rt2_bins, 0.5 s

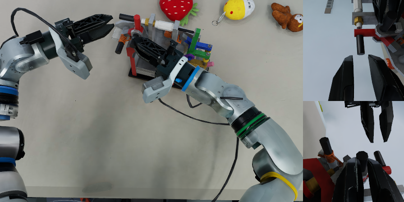R 382 -13 212, 55 83 11, -4 -10 99, 13. L 404 44 251, 45 -89 0, 0 0 -100, 19. Camera 80 -42 663, 36 0 -93, 0 -100 0

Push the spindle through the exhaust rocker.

0 128 130 129 127 127 129 170 128 128 128 128 128 128 201
